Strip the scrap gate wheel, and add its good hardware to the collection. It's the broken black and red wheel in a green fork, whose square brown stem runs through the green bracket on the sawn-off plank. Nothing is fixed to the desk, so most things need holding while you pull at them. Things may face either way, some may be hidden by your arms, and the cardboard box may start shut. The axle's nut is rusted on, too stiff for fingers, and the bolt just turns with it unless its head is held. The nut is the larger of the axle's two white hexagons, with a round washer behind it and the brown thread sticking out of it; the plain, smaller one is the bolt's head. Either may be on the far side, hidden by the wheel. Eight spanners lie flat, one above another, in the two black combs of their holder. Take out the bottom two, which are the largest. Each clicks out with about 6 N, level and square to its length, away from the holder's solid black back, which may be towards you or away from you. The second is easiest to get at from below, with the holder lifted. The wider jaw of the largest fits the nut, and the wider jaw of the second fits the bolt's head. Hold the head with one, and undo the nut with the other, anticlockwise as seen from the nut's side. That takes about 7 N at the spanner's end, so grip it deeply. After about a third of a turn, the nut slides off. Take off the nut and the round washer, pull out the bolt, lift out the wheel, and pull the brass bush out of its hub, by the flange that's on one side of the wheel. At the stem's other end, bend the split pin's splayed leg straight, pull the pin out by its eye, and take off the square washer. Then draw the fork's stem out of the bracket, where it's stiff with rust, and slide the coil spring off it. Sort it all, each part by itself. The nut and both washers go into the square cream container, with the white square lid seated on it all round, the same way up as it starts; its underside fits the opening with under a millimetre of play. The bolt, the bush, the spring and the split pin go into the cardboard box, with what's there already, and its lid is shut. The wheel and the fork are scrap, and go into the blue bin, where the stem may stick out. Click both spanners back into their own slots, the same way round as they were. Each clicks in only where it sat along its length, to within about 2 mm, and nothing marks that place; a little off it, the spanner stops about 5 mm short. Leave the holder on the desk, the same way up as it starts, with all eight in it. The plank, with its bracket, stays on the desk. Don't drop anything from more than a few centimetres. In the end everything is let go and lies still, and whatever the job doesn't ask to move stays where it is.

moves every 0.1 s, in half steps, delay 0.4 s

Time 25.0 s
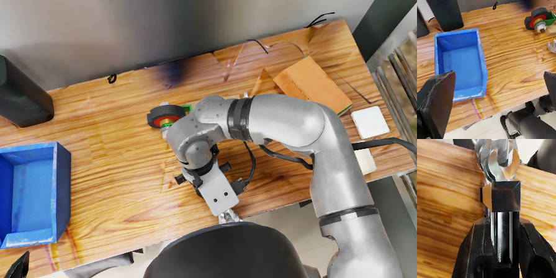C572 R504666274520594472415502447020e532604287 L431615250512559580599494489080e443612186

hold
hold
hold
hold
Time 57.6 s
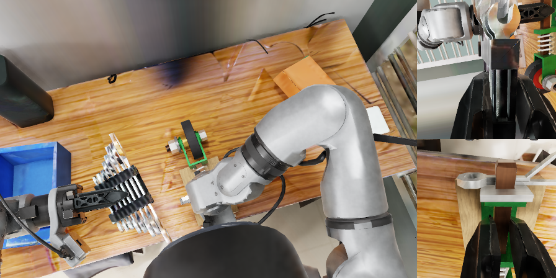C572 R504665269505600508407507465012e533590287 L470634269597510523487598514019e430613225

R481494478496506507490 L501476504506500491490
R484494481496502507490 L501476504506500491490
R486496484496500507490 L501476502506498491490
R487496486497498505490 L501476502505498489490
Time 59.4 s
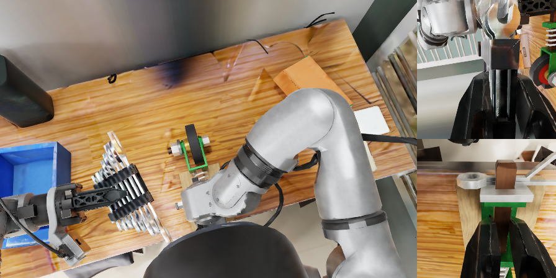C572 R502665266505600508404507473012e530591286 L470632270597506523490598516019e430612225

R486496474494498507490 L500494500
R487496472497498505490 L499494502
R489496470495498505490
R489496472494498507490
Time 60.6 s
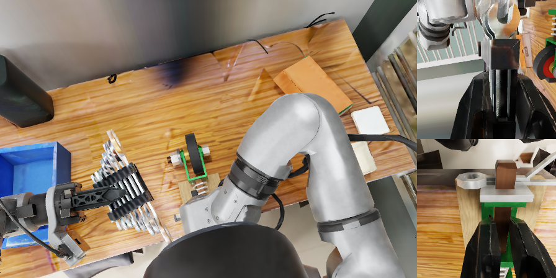C572 R502665261505600508403507475012e527593285 L470631270597506523491598516019e430612225

R489496487497496505490
R489496487497496505490
R495498495497498503529
R501500502498500499529
R503500503501500498523
R505502503501500498505
hold
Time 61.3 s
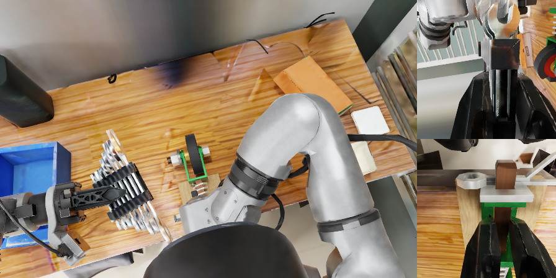C572 R502665261505600508403507475015e527593285 L470631270597505523491598516019e430612225

R498500493
R492462498
R490424506497498503500
R498432508496494501508
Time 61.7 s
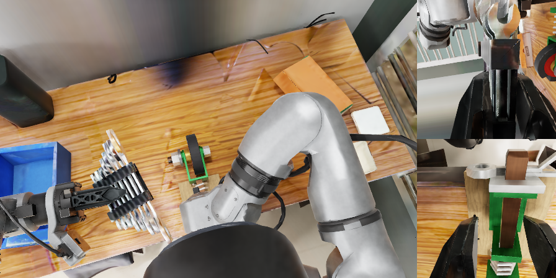C572 R503665263508599510403510476040e528591285 L470631270597505523491598516019e430612225

R511464499493488494508
R516488502496486493505
R516490509500488492500
R517492515502490492500
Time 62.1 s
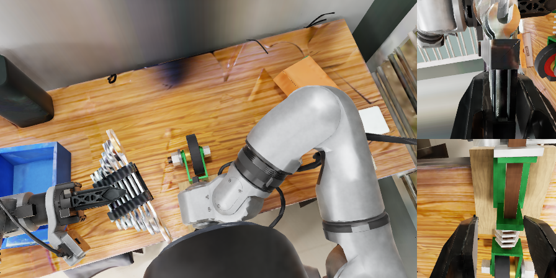C572 R503657267508599513403511479041e531587285 L470631270597505523491598516019e430612225

R515492514502490492500
R516496517502490494510
R517498515502490492510e515504504
R518500517502490492506
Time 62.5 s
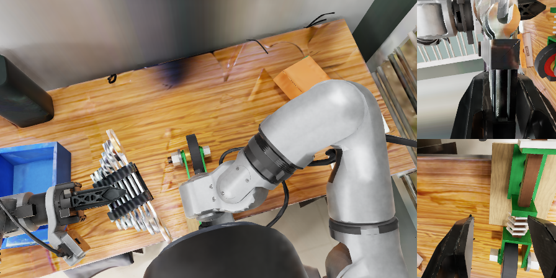C572 R507654269514598513405517473047e534583285 L470631270597505523491598516019e430612225

R516500517502490492500
R518500517502490492500
R519500515503490490500
R513500512502490494500
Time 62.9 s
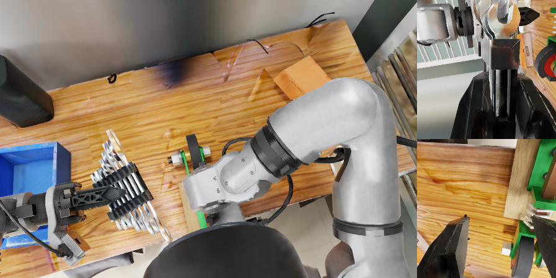C572 R511652274520596517408524470057e537582285 L470631270597505523491598516019e430612225

R513500514502490494509
R516500517502490492509
R518500519503490490505
R518500519502490492500
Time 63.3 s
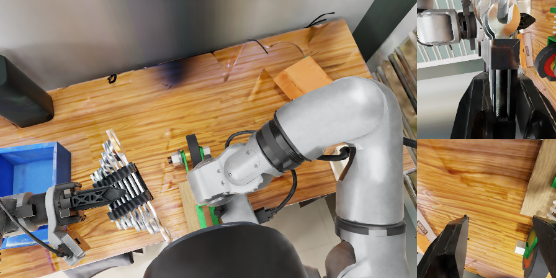C572 R515652278526594521411532467057e539582285 L470631270597505523491598516019e430612225

R518500519502490492500
R518500517502490492500e499488496
R513502514502490492500e493486494
R515504512502492492510
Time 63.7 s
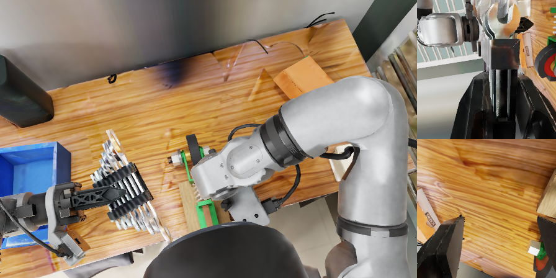C572 R519652282531592525415538464065e540581285 L470631270597505523491598516019e430612225

R517506513500490492510
R518504517500490492506
R520502520503490490500
R520500520503490490500
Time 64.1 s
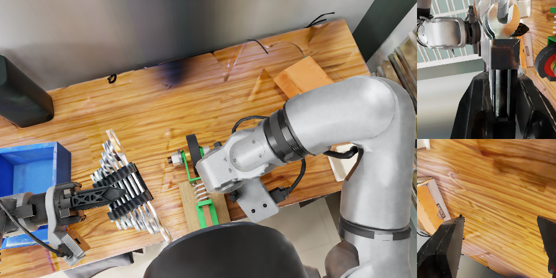C572 R523651286535589530419545463067e540579284 L470631270597505523491598516019e430612225

R520500520503490490500
R515502514502492492500
R515502514502492492505e493492496
R516502517502492492505e493492496
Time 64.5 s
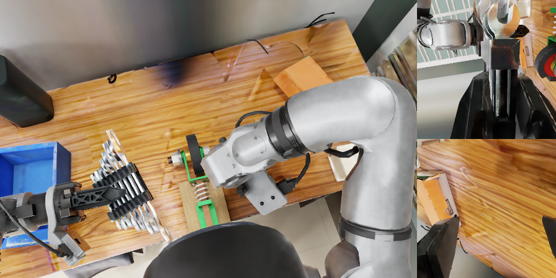C572 R527651290539586534424551460075e541579284 L470631270597505523491598516019e430612225

R520502520503490490500
R522506518501490490500
R520504520501490490500
R518504517500492492500
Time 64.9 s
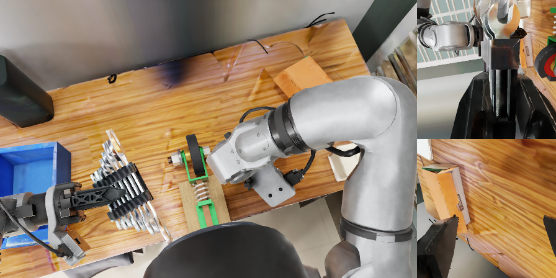C572 R530650294543582538428557459078e541578284 L470631270597505523491598516019e430612225

R518504517502492492500
R520504518502492492500
R522504518503490490500
R522506518501492490500
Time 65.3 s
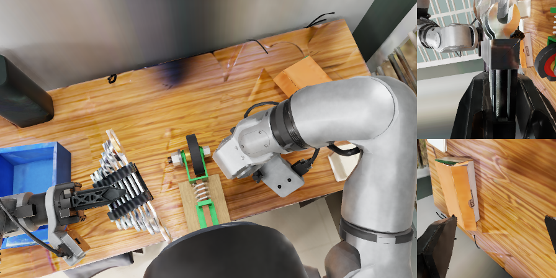C572 R534649298547577543435563458079e541578283 L470631270597505523491598516019e430612225

R522506518501492490500
R521508516501492490500
R521508516501492490500
R523508516501492490500
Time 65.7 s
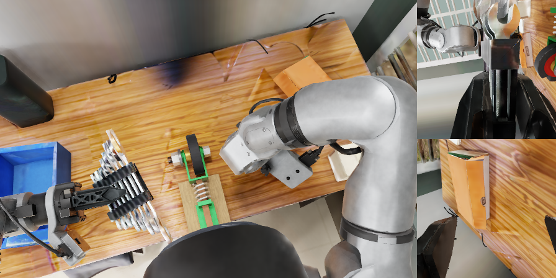C572 R538649303549572548440568458079e542578284 L470631270597505523491598516019e430612225

R524506519501492490500
R524506519501490490500e517518507
R524506519501490488500e518520509
R518506517501492490500
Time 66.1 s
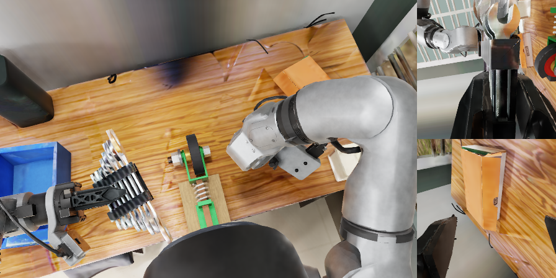C572 R542648307552567553447574458079e542579284 L470631270597505523491598516019e430612225

R511508520500490492500
R512512516500492492500
R515516512500494492500
R514516510500494494500
